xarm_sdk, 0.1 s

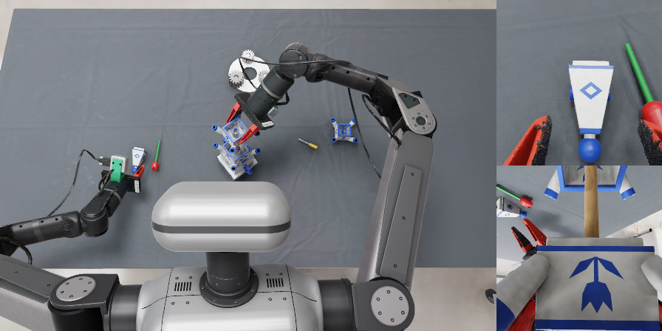R 410 -10 253, -39 56 -74, -82 -58 -1, 52. L 387 301 46, 78 -19 -60, -23 -97 1, 54. Camera 30 -19 1142, 31 -2 -95, -3 -100 1
right.set_servo_cartesian([409.8, -10.3, 252.9, -179.5, 42.7, -54.4])
right.set_gripper_position(450)
left.set_servo_cartesian([387.2, 301.1, 46.4, 178.7, -53.4, -12.2])
left.set_gripper_position(471)

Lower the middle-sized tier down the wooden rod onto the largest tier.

right.set_servo_cartesian([408.8, -8.5, 237.2, -179.5, 42.7, -53.9])
right.set_gripper_position(96)
left.set_servo_cartesian([387.2, 301.1, 46.5, 178.9, -53.5, -12.4])
left.set_gripper_position(461)
